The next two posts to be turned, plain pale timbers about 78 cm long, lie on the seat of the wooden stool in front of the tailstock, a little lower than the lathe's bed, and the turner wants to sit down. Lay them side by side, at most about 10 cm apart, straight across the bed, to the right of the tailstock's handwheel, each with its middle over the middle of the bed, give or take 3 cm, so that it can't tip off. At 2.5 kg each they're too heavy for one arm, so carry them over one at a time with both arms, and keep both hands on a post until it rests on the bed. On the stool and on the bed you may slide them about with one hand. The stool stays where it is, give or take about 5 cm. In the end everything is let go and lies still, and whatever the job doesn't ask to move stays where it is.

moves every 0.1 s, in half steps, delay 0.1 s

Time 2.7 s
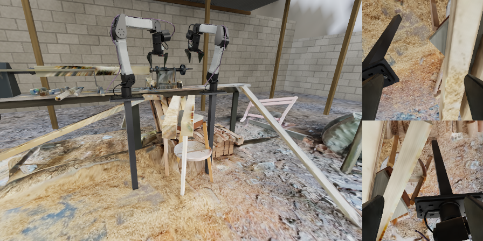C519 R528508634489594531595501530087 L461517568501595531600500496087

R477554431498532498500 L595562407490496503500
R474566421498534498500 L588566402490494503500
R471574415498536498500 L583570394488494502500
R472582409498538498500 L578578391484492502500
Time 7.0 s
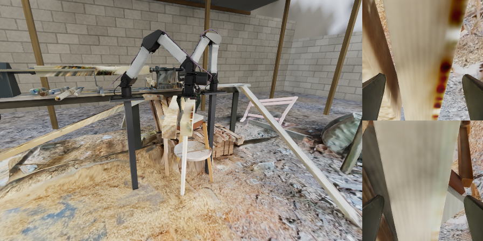C519 R520579574503599515599499490087 L509577491499600508599502490083

R481510495499500508500 L506520499
R487508496 L504518499
R492508499 L502518500
R494508501 L500518502
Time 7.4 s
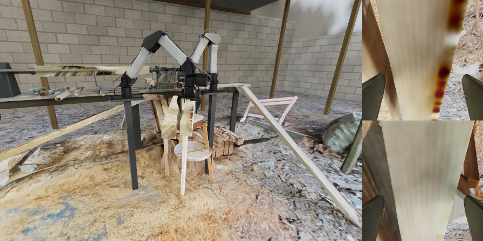C519 R518580574500599514599501490087 L509578491500600508599501490083

R496508501 L500516502
R498506502 L500512502
R498502502 L500506502
hold
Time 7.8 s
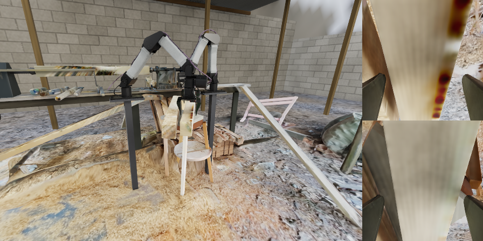C519 R518581574499599514599502490087 L509580491500600507599501490083

hold
hold
hold
hold
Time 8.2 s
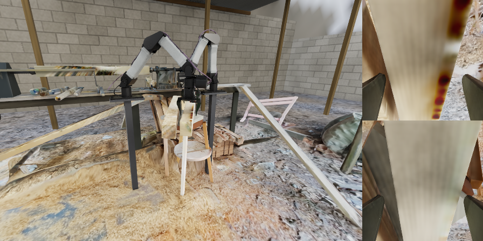C519 R518581574499599514599502489087 L509580491500600507599500490083

hold
hold
hold
R501504492500500498500 L498506500500500502494
R501508482499500496500 L496514501500500502494
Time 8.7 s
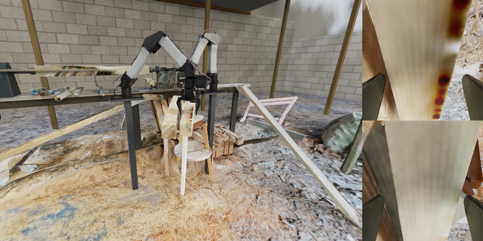C519 R518581573499599514599502489087 L509580491500600507599500489082

R501522482499500496492 L496526501500500502493
R496532484498500498492 L496536501
R492546487496502501491 L498544500500500502495
R490558487495502505500 L500546500
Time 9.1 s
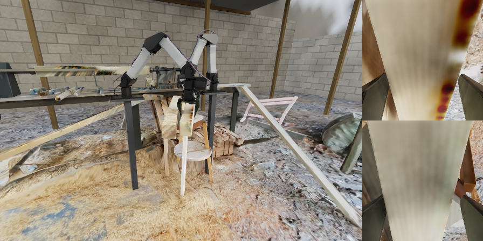C519 R520583573504598517600498491078 L508583492499600508599502489074

R500500500500500500500 L500500500
R500500500 L500500500
R498478498 L504492499
R498486498 L504492499
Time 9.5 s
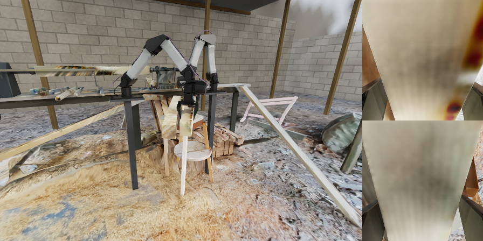C519 R520586573504598517600498490075 L508587492498600508599503489072

R500490500 L506492499
R498490498 L506492499
R496490499 L506490499
R496490499 L506490499
R496490499 L506492499
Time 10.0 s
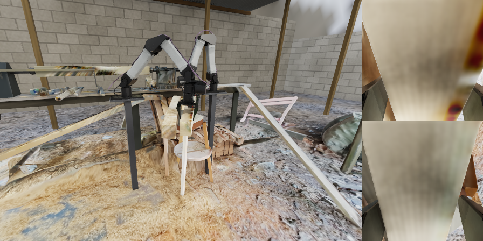C519 R520586573504598517599497490075 L507587492498600508599503489072

R496492499 L506492499
R496494499 L506490499
R498496498 L504492499
L504492499
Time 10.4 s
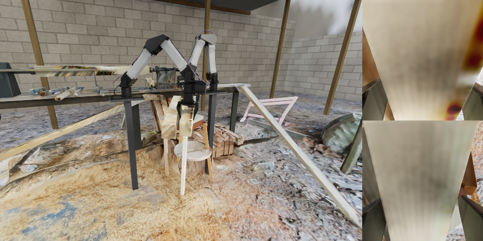C519 R520585573505598518599497490075 L508587492498600508599503489072

L504492497
L504490497
L504492497
L504494499
